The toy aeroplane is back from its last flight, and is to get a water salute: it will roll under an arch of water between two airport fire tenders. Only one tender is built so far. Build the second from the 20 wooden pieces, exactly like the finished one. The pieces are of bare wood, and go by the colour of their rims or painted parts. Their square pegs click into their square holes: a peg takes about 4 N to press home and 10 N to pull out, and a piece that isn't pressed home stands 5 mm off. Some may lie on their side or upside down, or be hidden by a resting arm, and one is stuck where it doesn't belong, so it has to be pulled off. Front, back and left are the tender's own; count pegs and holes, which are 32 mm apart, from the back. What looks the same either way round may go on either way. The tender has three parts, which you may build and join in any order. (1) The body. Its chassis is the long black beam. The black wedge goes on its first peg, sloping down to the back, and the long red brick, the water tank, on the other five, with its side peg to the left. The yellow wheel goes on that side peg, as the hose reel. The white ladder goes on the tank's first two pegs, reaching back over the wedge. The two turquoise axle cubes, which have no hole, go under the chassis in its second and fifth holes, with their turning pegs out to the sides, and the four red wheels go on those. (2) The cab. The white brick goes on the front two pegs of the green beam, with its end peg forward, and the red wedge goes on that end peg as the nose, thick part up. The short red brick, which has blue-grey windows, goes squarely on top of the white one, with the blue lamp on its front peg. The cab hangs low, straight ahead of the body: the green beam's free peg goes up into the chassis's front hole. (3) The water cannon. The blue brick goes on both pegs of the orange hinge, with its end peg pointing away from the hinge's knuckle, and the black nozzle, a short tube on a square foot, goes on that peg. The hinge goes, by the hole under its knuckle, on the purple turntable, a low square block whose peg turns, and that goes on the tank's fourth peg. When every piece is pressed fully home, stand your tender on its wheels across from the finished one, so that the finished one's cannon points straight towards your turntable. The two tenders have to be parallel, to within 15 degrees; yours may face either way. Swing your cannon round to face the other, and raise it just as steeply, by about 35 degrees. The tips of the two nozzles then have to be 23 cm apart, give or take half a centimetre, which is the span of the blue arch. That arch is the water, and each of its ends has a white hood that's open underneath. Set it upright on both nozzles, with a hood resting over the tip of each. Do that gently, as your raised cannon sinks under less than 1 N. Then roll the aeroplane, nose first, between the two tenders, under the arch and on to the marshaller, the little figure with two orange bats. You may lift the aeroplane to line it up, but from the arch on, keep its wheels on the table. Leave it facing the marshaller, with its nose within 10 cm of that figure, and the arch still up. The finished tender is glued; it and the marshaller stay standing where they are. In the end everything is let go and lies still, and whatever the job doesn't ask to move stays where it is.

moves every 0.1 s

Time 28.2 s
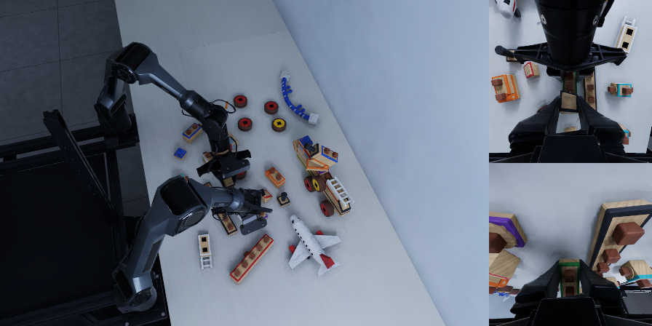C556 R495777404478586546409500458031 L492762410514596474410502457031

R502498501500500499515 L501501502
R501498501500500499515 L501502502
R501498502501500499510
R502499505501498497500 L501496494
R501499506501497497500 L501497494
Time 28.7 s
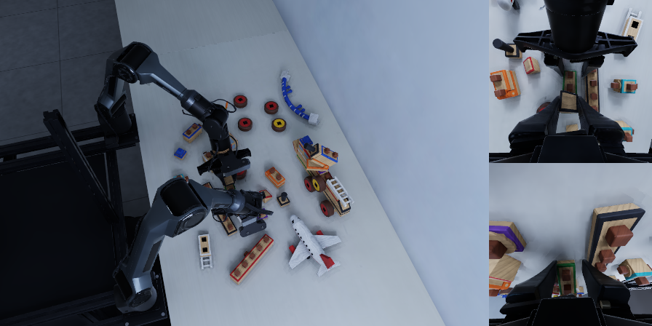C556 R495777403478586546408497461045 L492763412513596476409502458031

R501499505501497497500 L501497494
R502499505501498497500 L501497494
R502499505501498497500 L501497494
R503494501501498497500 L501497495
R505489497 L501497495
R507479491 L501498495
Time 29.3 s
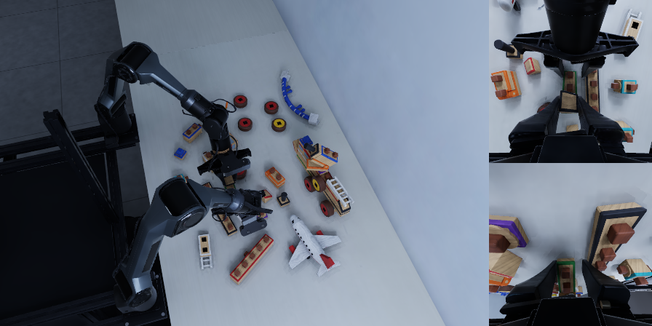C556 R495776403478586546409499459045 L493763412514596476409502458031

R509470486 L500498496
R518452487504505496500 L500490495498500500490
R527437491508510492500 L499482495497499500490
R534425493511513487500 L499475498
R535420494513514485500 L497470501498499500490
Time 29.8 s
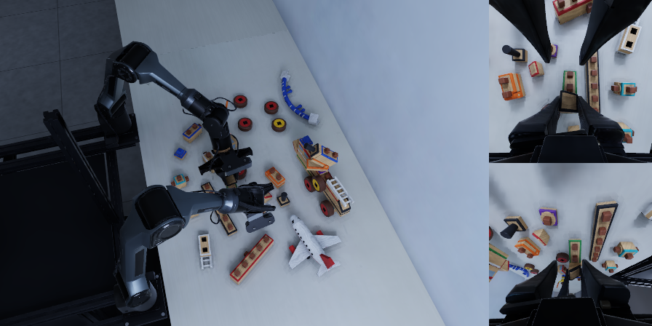C556 R503754399491584554407513465045 L494760411516595475410503457031

R529420492513514485500 L499466504497499498490
R524421491513513485500 L502466507497498497490
R518419489514513485500 L504467510496497496490
R514416488515512485500 L504468510496496496490
R508412486516512484500 L504468511496496495490
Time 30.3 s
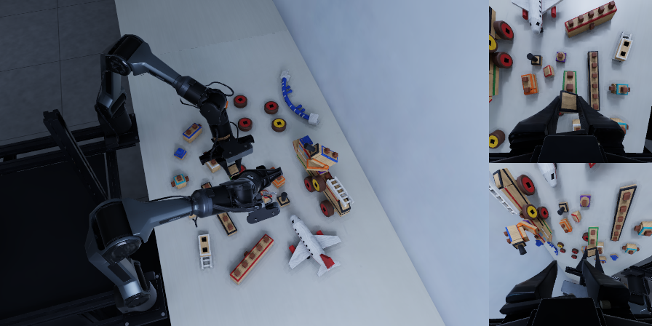C556 R510722395519572567409539484045 L497749414523593472412507454031

R502410485516512484500 L503468510496496496490
R495409483516511483500 L502468511496496496490
R489410482516510483500 L502468512496496496490
R482412480516509483500 L502464514495495495490
R476413480517508483500 L503461515494495494490
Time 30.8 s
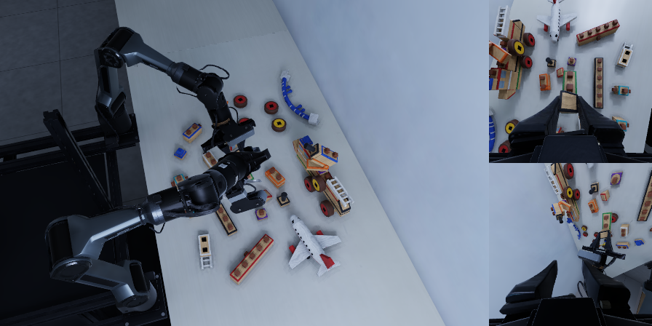C556 R505687388543550576421561505045 L500738419532590470415513448031

R468416480517506483500 L503450521493492491490
R462418481517505483500 L502442525492491489490
R454423482517503484500 L500435530490489488490
R448426483517502485500 L497433534489488488490
R451445497515497491500 L493434536488486488490
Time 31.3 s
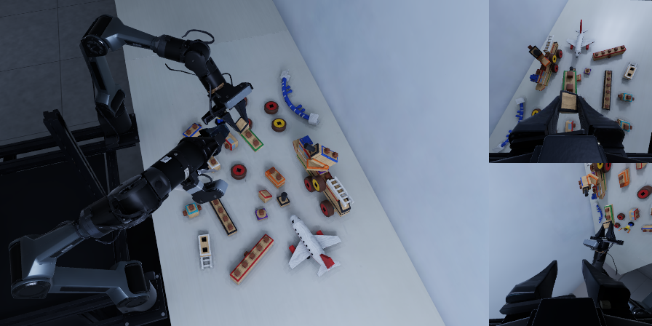C556 R490659381554524581436574521045 L503717430550581468425521437031

R455464510513491498500 L488435537488486488490
R481504527504490508500 L482437537487485488490
R506534538497491514500 L479439538486485489490
R520557542491492517500 L473444538481482491490
R527571543487494519500 L468447538476479493490
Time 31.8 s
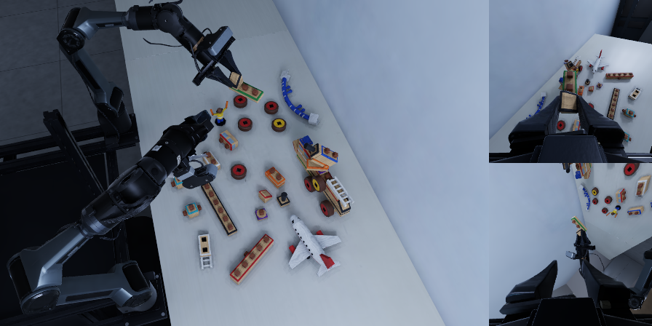C556 R479661391539525589427568512045 L499690448571564470446522418031

R521575540486494518500 L471472525467478503490
R516576537486494516500 L476494513460479512490
R510578532485495515500 L486523495456483522490
R506579528485495514500 L493539483455487527490
R501575522485496513500 L496548473457489531490
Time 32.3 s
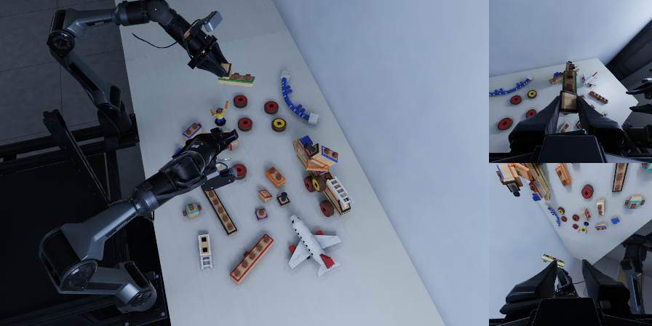C556 R484695406518554582412545489045 L492688456573558464476472407031

R499572517486496512500 L498553467458491534490
R497561512488497510500 L496556464460490537490
R496553509489497508500 L494555462461490538490
R497542507492498506500 L489552459463489539490
R498535505493499505500 L485550458464489540490
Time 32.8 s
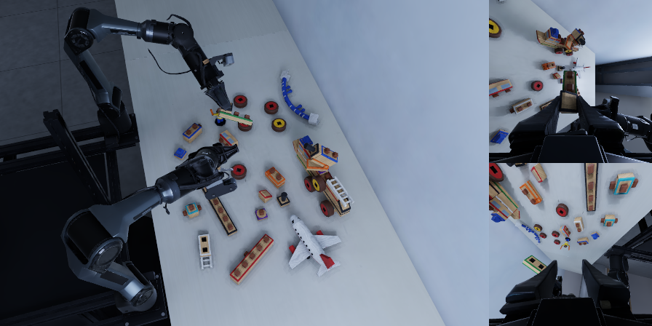C556 R480721411502571571407527476045 L493713445552564443519426435031

R500528506495500503500 L482546459466487541490
R502522507497501502500 L480544460467486541490
R504515508 L478539462469484542490
R505511508 L477536464470483542490
R505506507 L477529469472481541490
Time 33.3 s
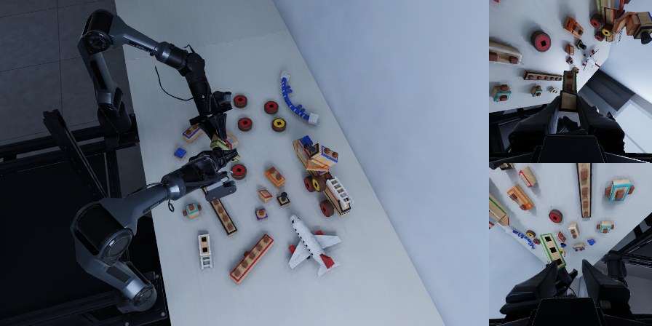C556 R479730412499575566407523472045 L485737431533560427576438483031

R505503505 L477524473473480540490
R504501503 L482514480476481534490
R504501503 L486507486479482529490
R504501503 L491499491483486521490
R504500503 L493495495485489515490
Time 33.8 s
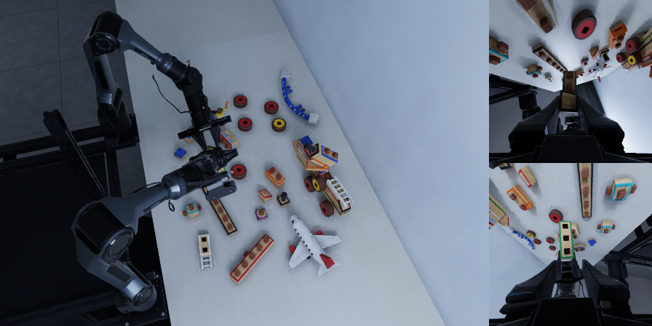C556 R479731413499575567406523473045 L480744426531553421594473519031

R504500502 L494494495489494509490
R503500501 L494494495492498504490
L495493495494500502490
L495493495495501501490
L495494495495501501490
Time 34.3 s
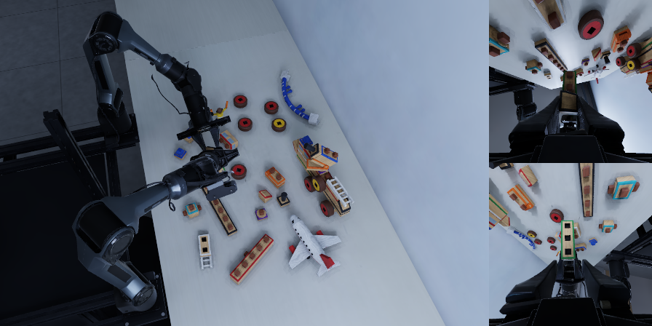C556 R480731414500574567406523474045 L480744426532551420595478524031

L495494496495501501490
L496495496496501501490
L497496498
L499497499
hold
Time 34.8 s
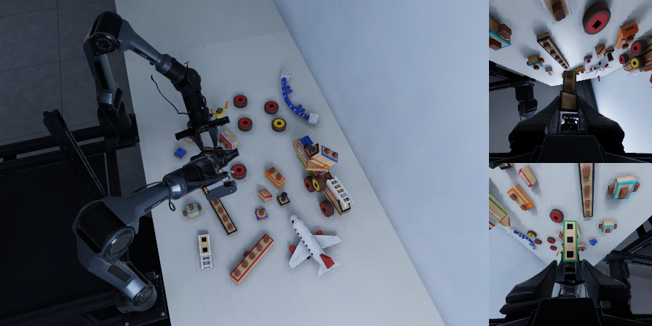C556 R480731414500574567406523474045 L478743424531549418595480524031

hold
hold
R501503501501500500500
R502506501502501501500
R501512506
R500517510
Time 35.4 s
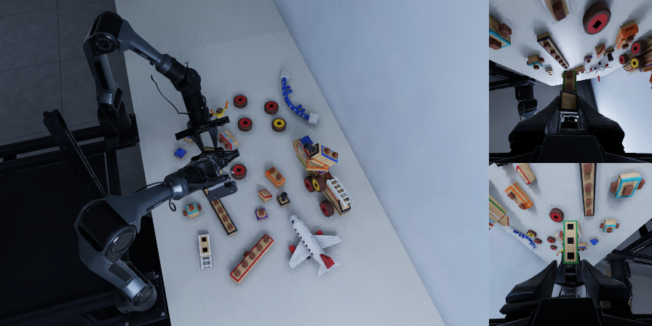C556 R480733415500573568406523475045 L478743424531549418595481524031

R500516511
R499513511
R498510508
R498508506
R499505504
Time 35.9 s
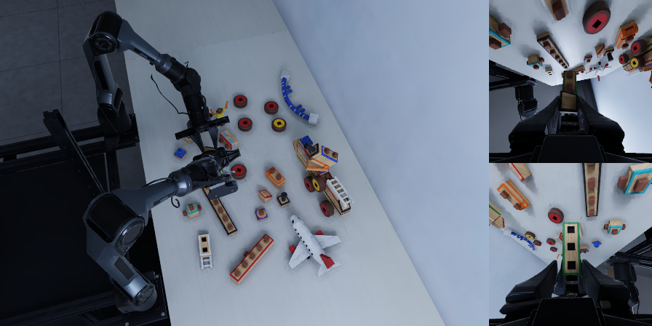C556 R480737418500573568406523476045 L478743424531549418595480524031

R498503502
R498502500
hold
R498501500500499500476
R498501500500499500476
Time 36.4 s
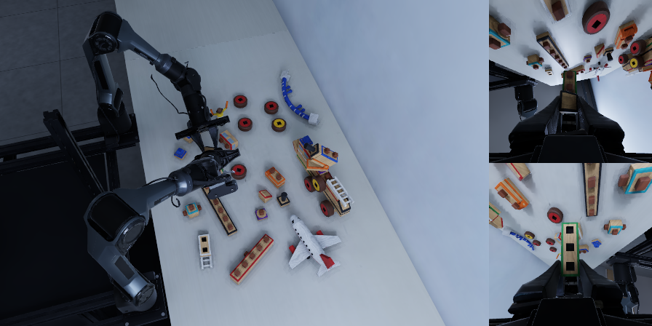C556 R480738419500573568406523475034 L479743425531549418595480525031

R499501499500500500487
R500500499500500500490
R500500499500500500490
R500500500500500500490
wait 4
R503500497499501499490 L501504504502499500490
R507500494 L502507508503498500490
R509500492499502498490 L503512513505496501490
R512500490499502497490 L505517517507495502490
R514500488498503497490 L505521522509493502490
R515500487498503497490 L506524526510492502490
R516500486498504497490 L506526528511492502490
R517500485498504496490 L507528531511491503490
R517500486498504496490 L507529533512490503490
R516500486498503496490 L507530534512490503490
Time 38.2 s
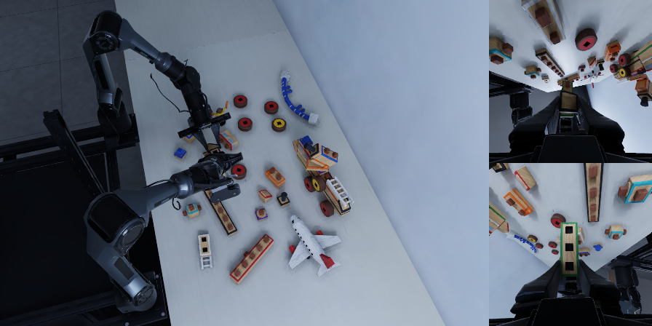C556 R482739416502574567406524477031 L480746431536554424593479529031

R508497494 L501519517507496503490
R504495497 L499512507503499502490
R499494499501499500490 L495501497498503501490
R494494501502498501490 L492492489494506500490
R488495503502497503490 L490487486491508499490
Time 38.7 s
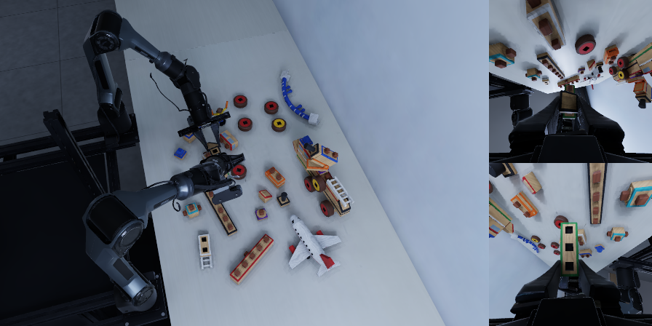C556 R484738415504574567406526477031 L480748432536555425593480530031

R485495504502497504490 L490485486491508498490
R487496504501497504490 L494490491494505498490
R489497503501498503490 L499495497497501499490
R492498502501499503490
R494498502 L502500501
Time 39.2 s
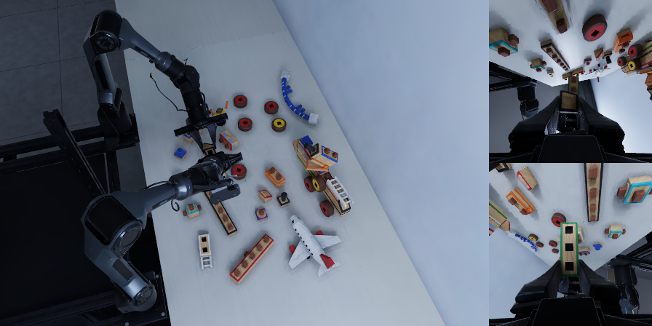C556 R482738415502573568406525476031 L477744428531549418595481524031

R494498502 L502501501
R495498502 L502501501
R495498501
R497499501
R498499501
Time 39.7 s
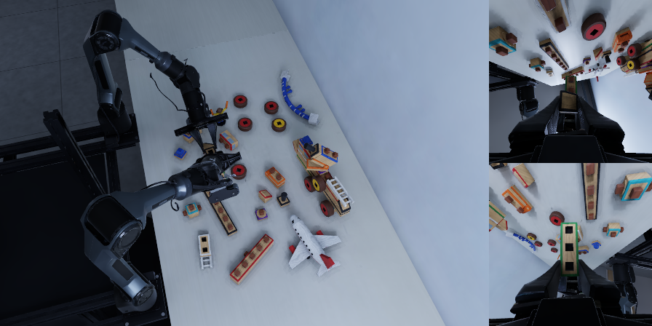C556 R481737416500573568406523476031 L478743428531548418595480525031

hold
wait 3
R508489501502500496490 L502510492507505496490
R515479502504500493490 L503518484513509492490
R523457502508500487490 L499525465519518486490
R529441500510501482490 L494528450523526482490
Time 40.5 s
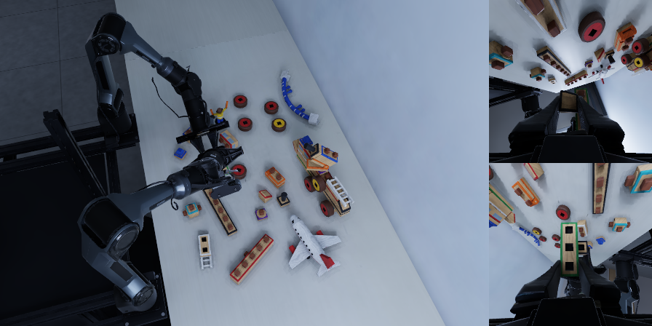C556 R484729417505569573407530478031 L478749422528556422594469511031

R528440508511501481490 L487528440525532477490
R524446517511502482490 L482526437526535473490
R518461516509502486490 L482522440527537467490
R517470512507502488490 L484519444527538461490
R513481507504502491490 L495513455528535456490
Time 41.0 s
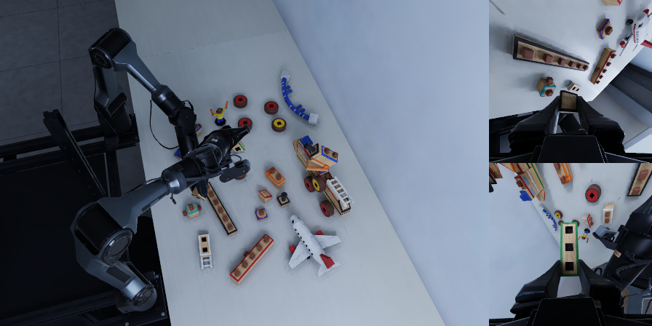C556 R491712422517557580414548484031 L472759398519574435566442452031

R509488504502501494490 L506509465528533452490
R507493502501501496490 L524504480530528450490
R506495501501501496490 L537500491532525448490
R506496501501501497490 L554500511537517450490
R506497501501501497490 L566501525540510452490
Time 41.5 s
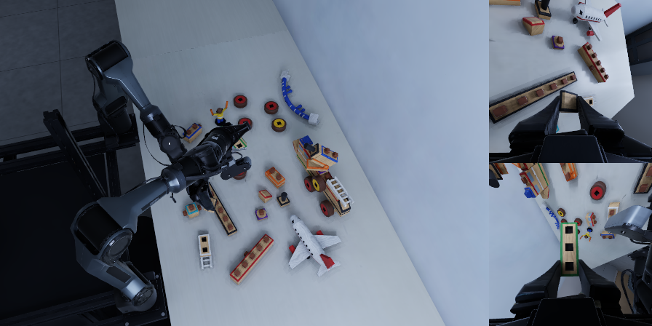C556 R491710422518556581414549485031 L481760393545577455506448415031

R505497501500501497490 L567507541539501463490
R504497501 L563512551535493473490
R503499500 L549517549528490483490
L541521548523488489490
L527521532514491493490
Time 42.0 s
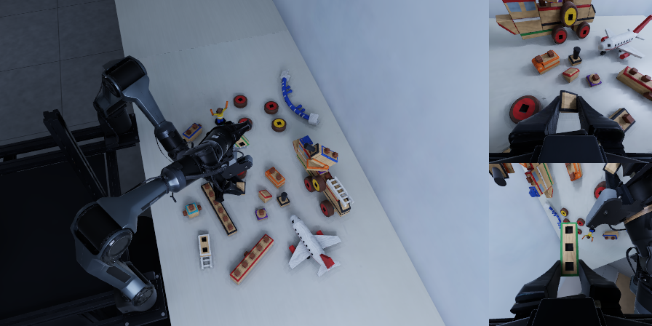C556 R492709423520555581416552486031 L503769413572570496500495400031

L516520517507494495490
L509513504502497496490
L507507496500500496490
L506500494500501497490
L506497494500501497490
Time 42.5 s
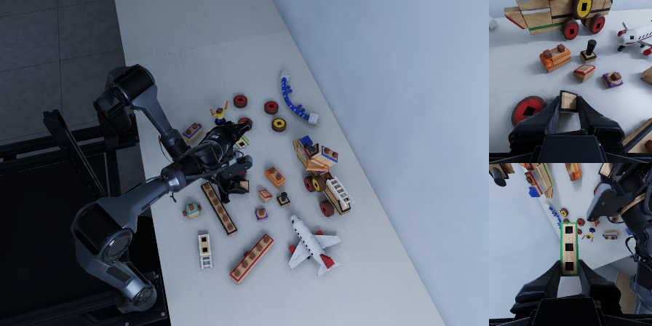C556 R492709422520555581416552486031 L505775417573569502504499400031

L504497495
L504497495
L504497496
L504497496
L503497497
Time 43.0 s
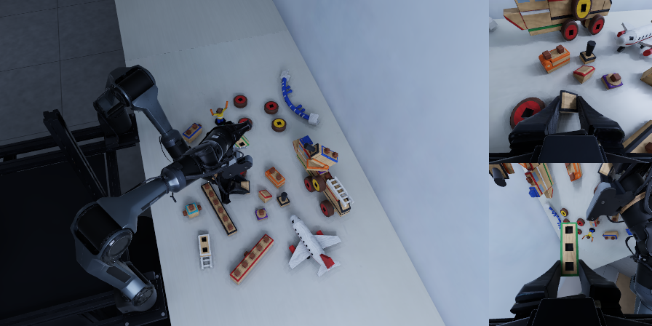C556 R493709422520555581416552486031 L506775416573568503504499400031

L502498497
L502498498
L501498499
hold
hold
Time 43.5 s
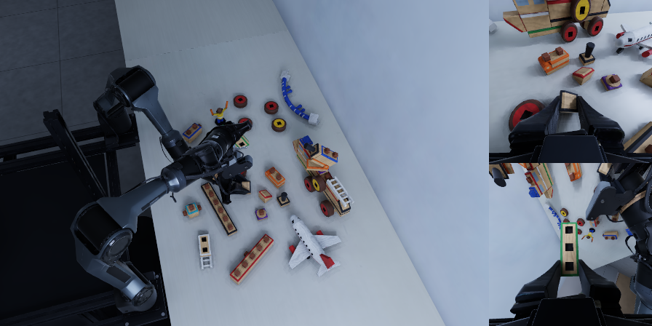C556 R493709422520555581416552486031 L506774416574567502504500400031

hold
L499500500500500500516
L499501501500500501516
L499501501500500501511
hold
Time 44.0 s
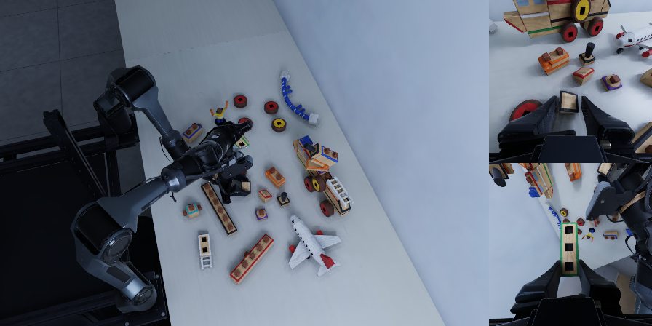C556 R493709422520555581416552486031 L506774416574567502504499400045

L496498500
L492496499
L486491500
L481488501
L477485498493497502500
L476484495485494503500
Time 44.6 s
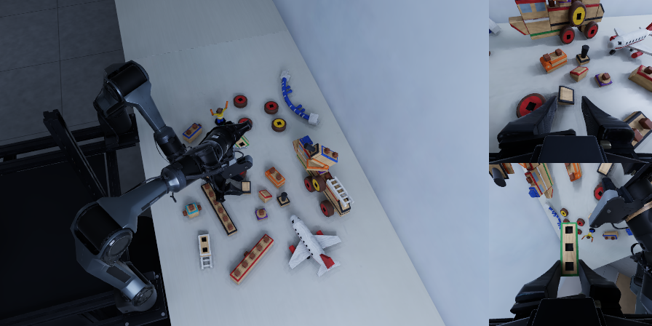C556 R493709422520555581416552486031 L501770415574567500504496400045

L476485492475489507500
L476488491467487511500
L475491493463486515500
L473493496463485519500
L473494503466486522500
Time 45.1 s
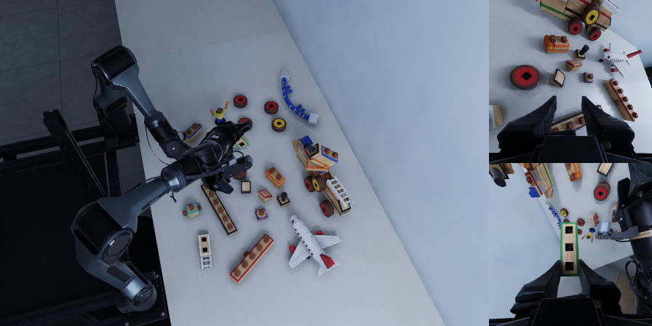C556 R493709422520555581416552486031 L492764411565573482527455415045

L473494508468486524500
R495496494502500501490 L473495513471487526500
R491492487504500502490 L473495515473487526500
R480477479508499501490 L474493515475488526500
R472461473512499500490 L475491514475488526500
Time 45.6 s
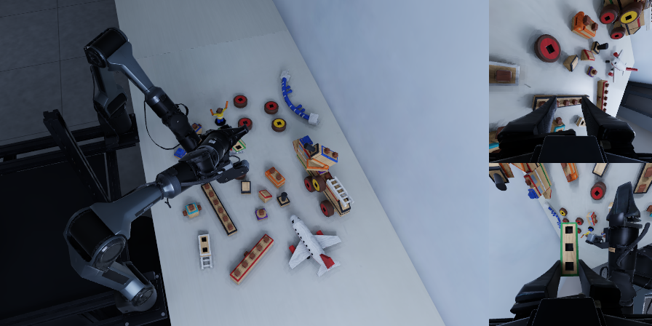C556 R491709419520553582415551487031 L484762416548580464556440442045

R462450468516498498490 L476487511475488527500
R456447465518498497490 L476484509475489526500
R450451462519496497490 L479478507474489525500
R447455461520495497490 L481473505474490524500
R458488475512492503490 L485466503472490523500
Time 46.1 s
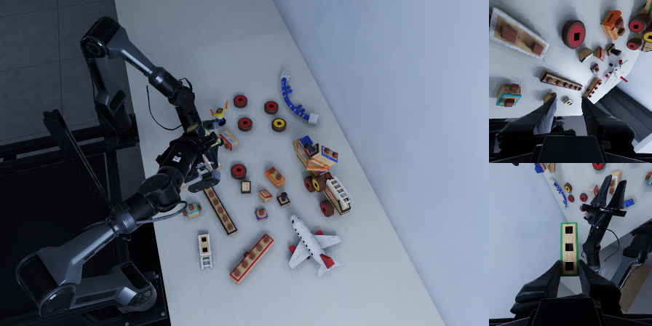C556 R472688403519530594417556499031 L477754421529576441584451478045

R471518490505489509490 L489459501470489522500
R493544506497488515490 L496449500467489520500
R509554515493489517490 L500442499465490518500
R518553517493491517490 L503437499465491516500
R520551514494493516490 L505434499466493514500
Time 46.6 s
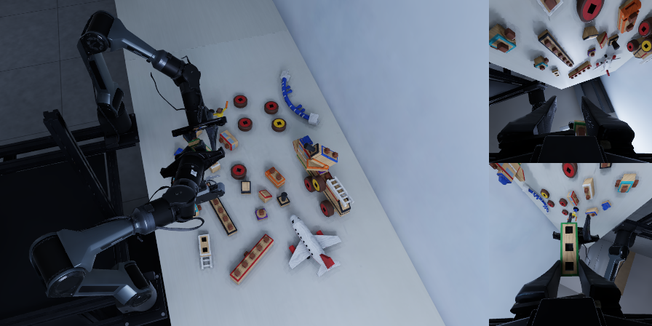C556 R473705405504537593409539488031 L476738422523555420595471507045

R516541510497494514490 L504451493475496509500
R512533507499495513490 L503469487483498505500
R507522504502496511490 L501485487490500502500
R504513502505497509490 L500491488494501500500
R500504501505498506490 L500494492496501500500
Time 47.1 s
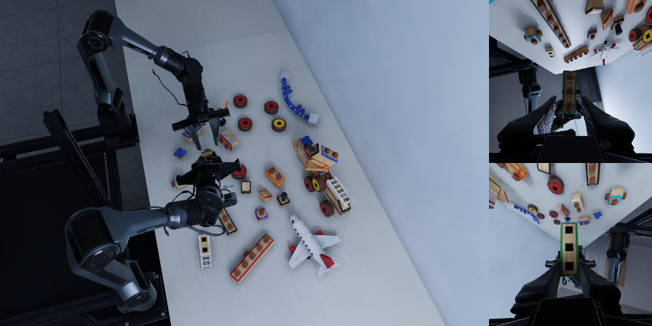C556 R479721408492541591404522482031 L478727419524540412596481518045

R498499500504498503490 L500496494497501500500
R497496500503498502490 L500496496497501500500
R497495500503499501490 L500496497497501500500
R497496501503499501490 L501496497497501500500
R497496501503499501490 L501496497497501500500
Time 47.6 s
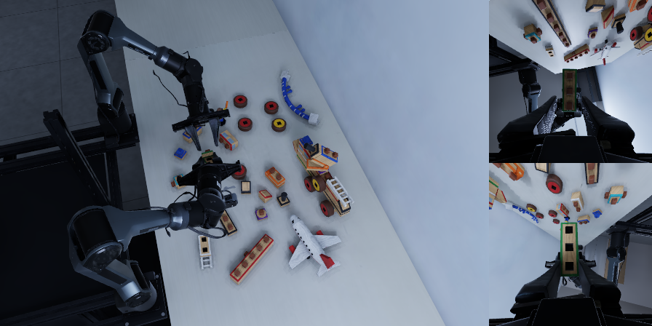C556 R479721408491540591404521482031 L478727418524539411597481518045

R497496501 L500497497
R498497500 L498497498
L498498499
hold
hold
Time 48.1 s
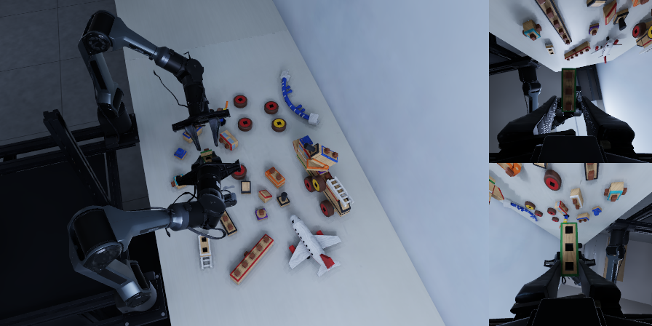C556 R479720408490538592404520482031 L478726418523537410597481517045

hold
hold
L502505492
L503509484499500500500
L505510480
L507510481
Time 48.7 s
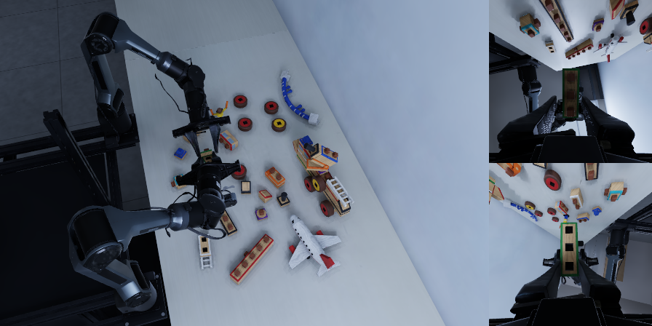C556 R479720408490538592404520482031 L478728412522536409597482516045

L506508486
L506506490
L505504495
L504502499
L503502500
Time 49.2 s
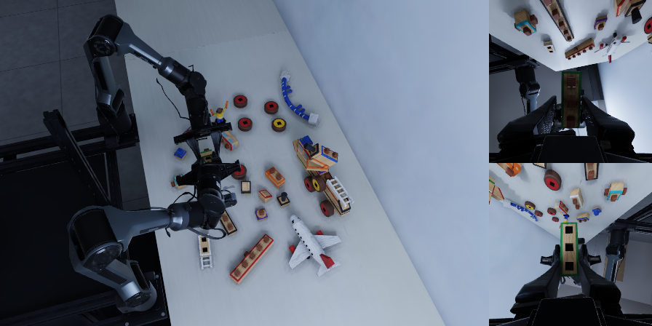C556 R479720408490538592404520482031 L479730409522536409597482516045

L503501501
L502501501501499500475
L502501501501499500475
L502501501501499500487
L501501500500500500491
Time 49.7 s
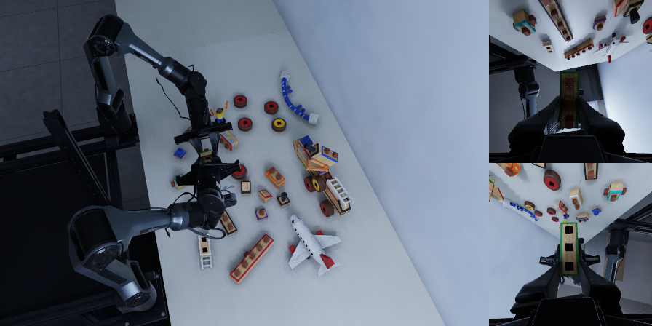C556 R479720408490538592404520482031 L480730409523536409597481517031

L501501500500500500491
L501501500500500500491
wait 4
R500501500
hold
R500501500500500501517
R500501500500500500517
R500501500500500500512
L499498500
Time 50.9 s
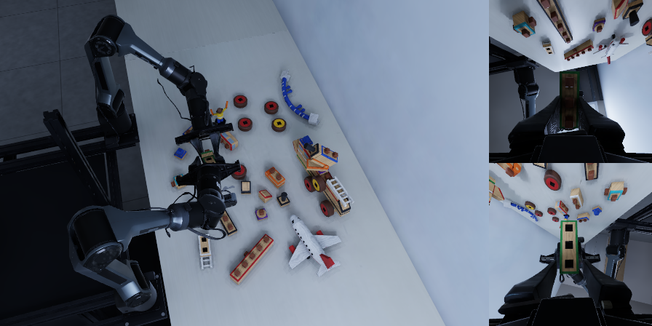C556 R479720408491538592404520482047 L480731409523536410597482517031

L498498500
L498498500
L499498500
L499498500
hold
R500499495
R501496489
R501493482 L501507505507504496490
R500491478 L504516510513508492490
